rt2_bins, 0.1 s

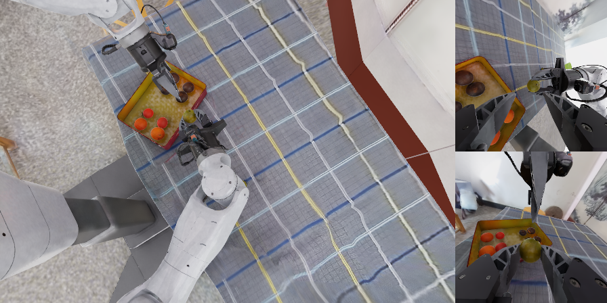R 399 82 125, 8 91 -41, 98 0 19, 32. L 396 142 168, 12 -73 -67, -16 -68 72, 51. Camera 360 -189 878, 10 17 -98, 86 -51 0

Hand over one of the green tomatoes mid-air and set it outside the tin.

0 129 130 128 130 127 128 162 128 128 128 128 128 128 87
